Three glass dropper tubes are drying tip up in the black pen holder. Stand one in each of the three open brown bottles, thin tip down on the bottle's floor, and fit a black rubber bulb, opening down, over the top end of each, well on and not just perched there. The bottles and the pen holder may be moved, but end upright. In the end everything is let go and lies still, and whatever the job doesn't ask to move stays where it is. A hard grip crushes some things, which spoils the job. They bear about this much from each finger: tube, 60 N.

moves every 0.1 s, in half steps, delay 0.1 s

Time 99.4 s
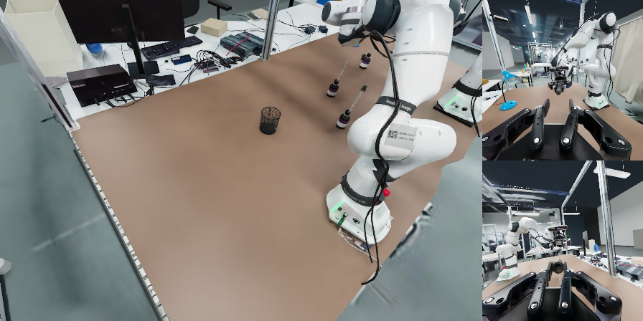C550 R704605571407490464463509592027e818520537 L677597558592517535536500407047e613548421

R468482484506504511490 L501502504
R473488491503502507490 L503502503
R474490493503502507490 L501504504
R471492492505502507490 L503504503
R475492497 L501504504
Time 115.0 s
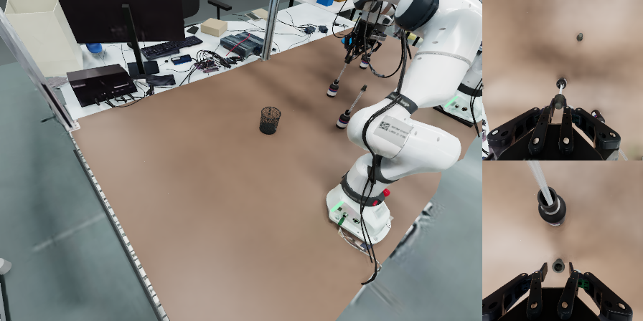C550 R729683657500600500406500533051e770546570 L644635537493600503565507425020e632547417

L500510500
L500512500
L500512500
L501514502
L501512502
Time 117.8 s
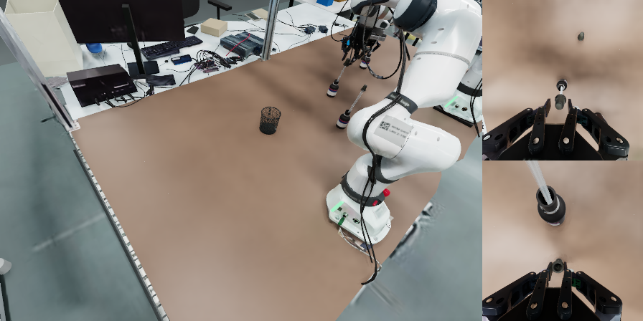C550 R729683657500600500406500533027e770546570 L644639538493600504565507424041e632548418

hold
R500488500 L499486498
R500474500 L501474497
R499452498 L500456496
R503438497 L500448496
R501430491 L500456496
R497430486498502501490 L500470496503500497500
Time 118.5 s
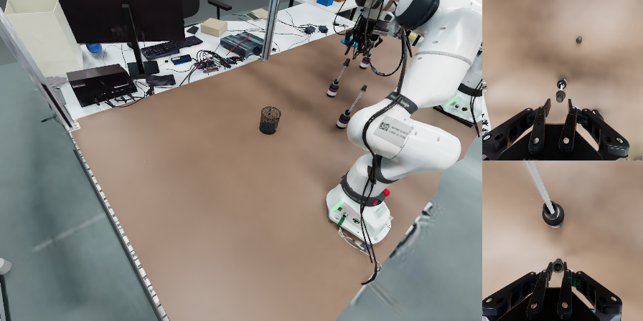C550 R728674657500600500406500533027e773542568 L644630537494600504565507424041e631546416

R497442486 L501484497
R496442484495502504490 L502486495509500490500
R496438482494502507490 L503482497513500484500
R493438481494502507490 L500486494513500484500
R495438481493504509490 L499488492513500482500
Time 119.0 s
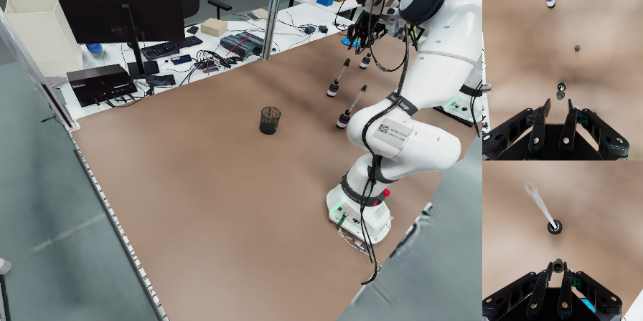C550 R726658652496600496406498535027e779535562 L645624537502599512566508425041e628540411

R492442478489506511490 L507486497514502482500
R490442480489504511490 L503488497514502482500
R492436479488504513490 L500486494513502482500
R490436480488506513490 L505486496514502482500
R493440481488504513490 L505486496515500484500
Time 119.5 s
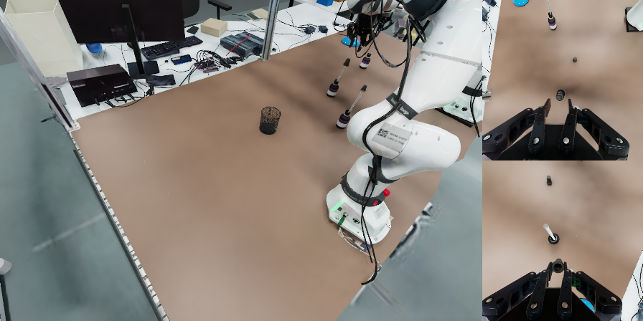C550 R723643647486598487409492540027e786530558 L645620536518596524566506425041e623533403

R490438480487504511490 L504486494515500484500
R488438479486504514490 L507486495514502482500
R491440482489504511490 L503488497513502482500
R492436479489504511490 L501486497513502484500
R488438475485506512490 L505482496514502482500
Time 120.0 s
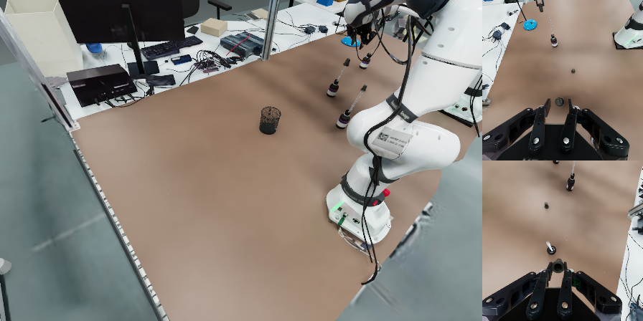C550 R720628641474594478411486544027e792527556 L646616535532588535567506426041e619528397

R490442478487504511490 L507486495513500484500
R492442478487504511490 L502488495511502485500
R486442469487506511490 L506484498513502482500
R484446470487504511490 L503484497513502482500
R487448466487504511490 L502486495513500484500
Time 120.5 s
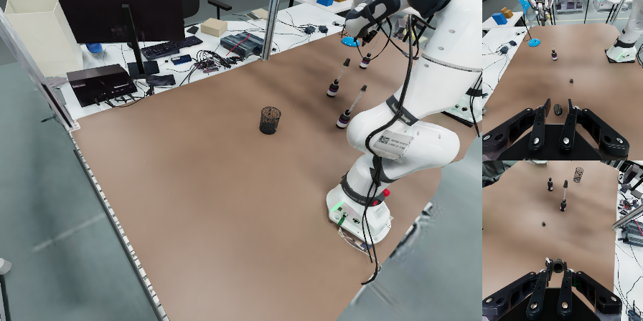C550 R716614634463587468415483550027e796525553 L647612534545578545567504426041e616526392

R483450460485506512490 L507484497513500484500
R483454461487504511490 L506486498513502484500
R481458456485504512490 L503484497513502484500
R477464451482506513490 L507480495516502479500
R474468443480506516490 L509478495518502478500
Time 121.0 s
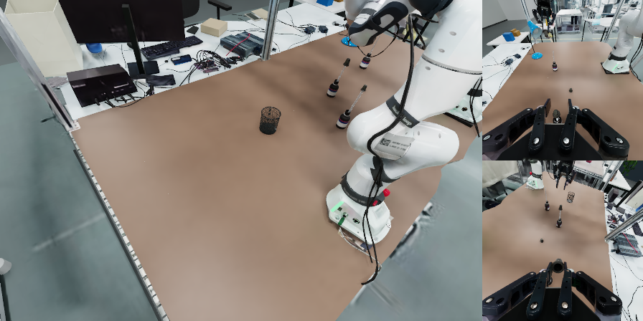C550 R710602623453578458419481556027e800523549 L648608533555565553567503426041e615525389

R476470441480506516490 L506480493518502478500
R473478440479506517490 L506478498518502478500
R471484440479506517490 L507478497518504478500
R471490440480504514490 L507480497516504479500
R472492438480504516490 L507480497516502481500
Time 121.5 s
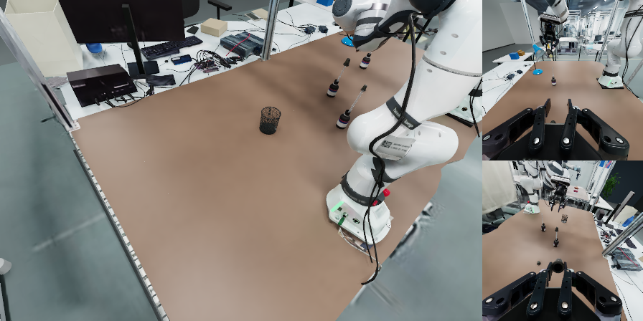C550 R703597608440560447425482564027e803521545 L649603532567545560566501425041e613524387

R472494438480504516490 L508478499516500481500
R472496438479506517490 L508480499516502481500
R471496440480504514490 L508482499514502482500
R468498439480504516490 L505484502513502484500
R471498440480502516490 L511488507510502488500
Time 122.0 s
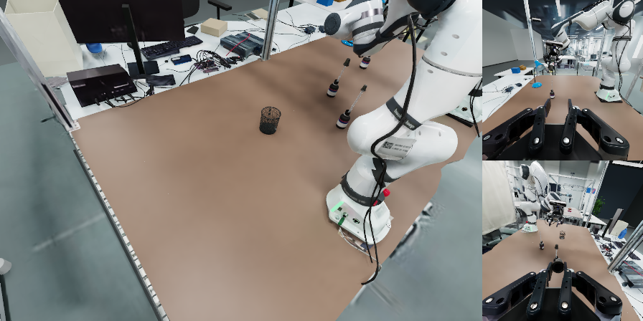C550 R694596591431540440430485570027e805521542 L651599531573525564566500425041e612524387

R473498440479502517490 L512490508507502491500
R471498440478502515490 L511494511504500494500
R468502439478502515490 L513494512
R468506439478502515490 L514498514
R470504443479502517490 L512502515
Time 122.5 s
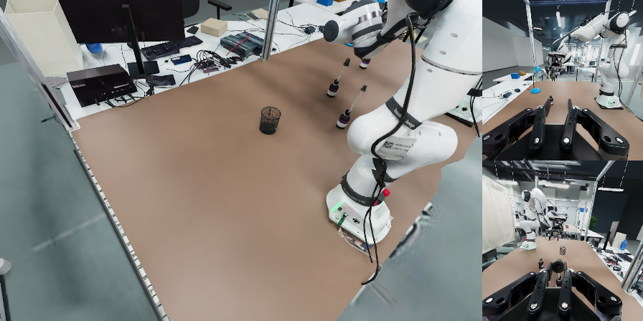C550 R686597575426518435433491574027e803521542 L654597532574518564565500424041e612524389

R472506442479502517490 L509502514
R472508442478500515490 L511500511
R470512443480500514490 L509498512
R466510444480500516490 L508500510
R467506446483500513490 L506500511
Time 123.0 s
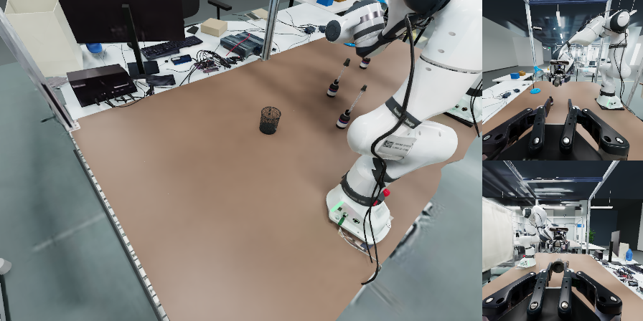C550 R679600559425495434434497575027e796523544 L656598534574518564565500424041e612525391

R470504456486500509490 L507500508
R481498473492500507490 L505498507
R483496479496500506490 L505500507
R484496480 L503500507
R481492479497500503490 L503498507
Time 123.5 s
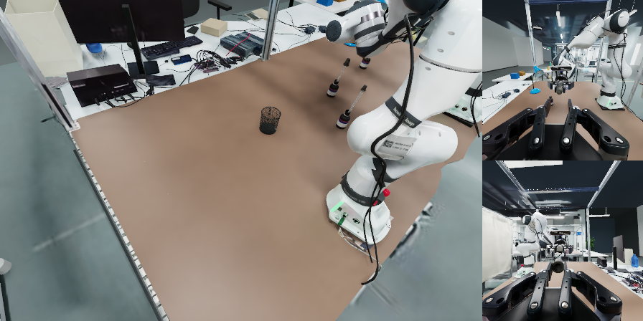C550 R673602549425484435435500576027e790525546 L657598535574518564565500424041e613525391

R482494487 L503498507
R486494492 L504498505
R489494493 L504500505
R489494493 L504500505
R491494493 L502500506
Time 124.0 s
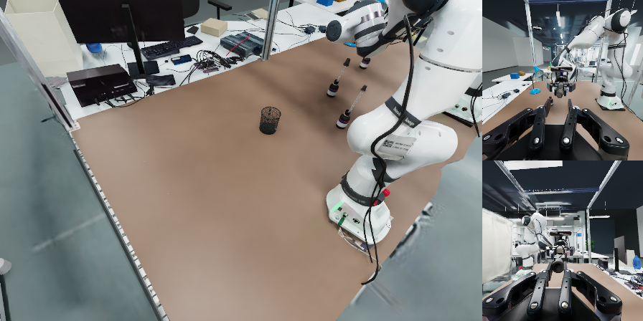C550 R669601546425483436435500576027e788525545 L657598536574518564565500424041e613526392

R489492493
R489494493
R493494498
R498496501
R501496502
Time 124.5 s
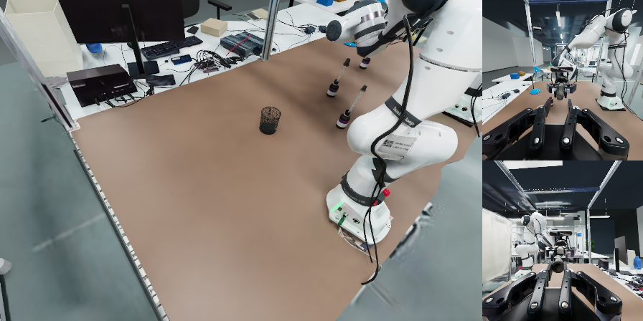C550 R667601544425483436435500576027e788525545 L657598536574518564565500424041e613526392

R501496502
R501496502
R501496502
R500496500
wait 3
L507502508
L514502514
L521506522
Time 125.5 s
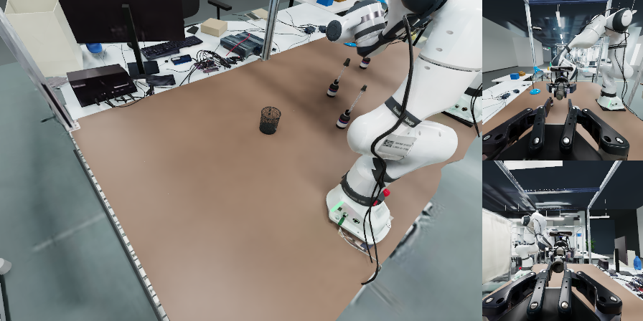C550 R667600545425482436435500576027e788525545 L658598537575518564565500424041e613526393

L520506520
L516504515
L513502512
L511500511
L511502511
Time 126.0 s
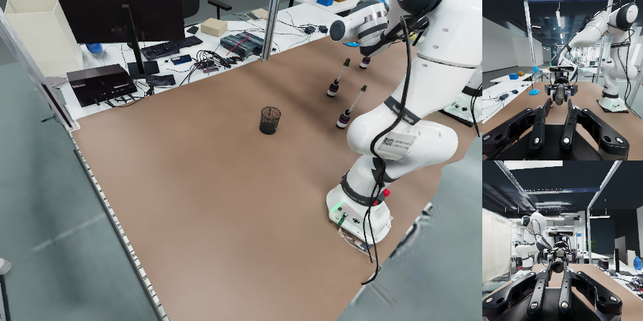C550 R667600545426482436435500576027e788525545 L663599541575518564565500424041e614528397

L507502508
L507502506
L509502507
L509502507
L504500505
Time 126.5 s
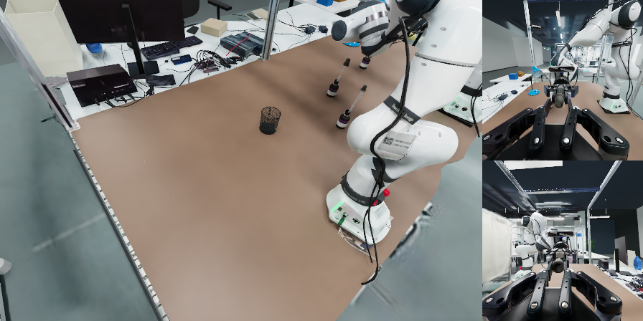C550 R667600545426482436435500576027e788525545 L665600543575518564565500424041e615529399

hold
L497500499500500500460
L499500498500500500460
L499500498500500500462
L499500498500500500472
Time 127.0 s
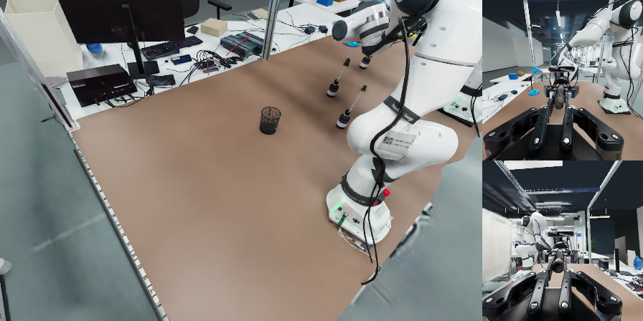C550 R667600545425482436435500576027e788525545 L666600543574518564565500424025e615530399

L499500498500500500478
L499500498500500500479
L499500498500500500480
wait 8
R501500502500500500520
R501500502500500500520
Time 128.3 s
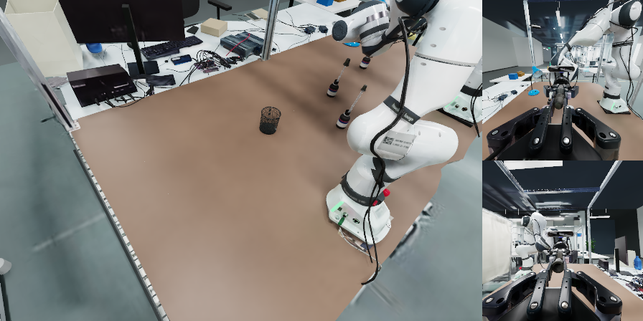C550 R667600544426482436435500576027e788525545 L666600543574518564565500424021e615529399

R501500502500500500520
R499500498500500500512
L503498501
hold
hold
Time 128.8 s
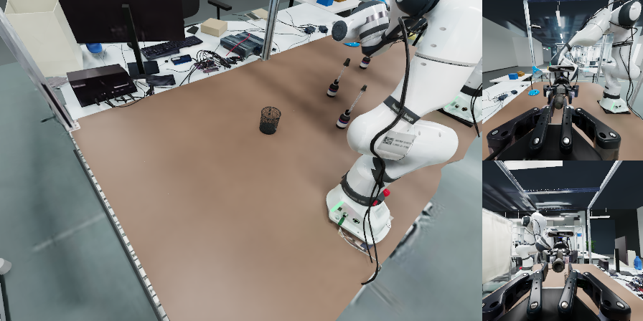C550 R667600545426482436435500576047e788525545 L665600543574518564565500424021e615529399

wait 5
R510502509 L492500495
R519504516 L482498486
R533512526 L473492469
R538516528 L471484457
R534528523505498496500 L474480448498502505490
R528536517507498491500 L476480443493500509490
